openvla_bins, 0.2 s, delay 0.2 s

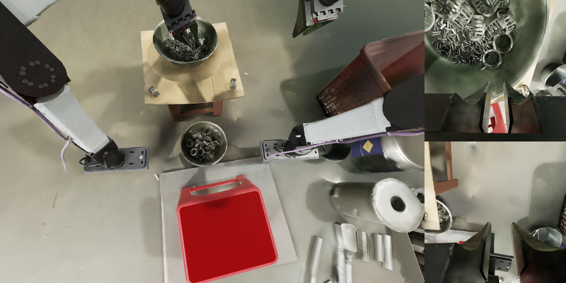R 252 -317 436, -16 -19 97, 96 -26 11, 28. L -60 -305 463, 25 -6 97, 92 -30 -26, 18. Camera 740, 4 -25 -97

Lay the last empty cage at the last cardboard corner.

128 128 128 128 128 128 81 126 129 140 120 125 126 69
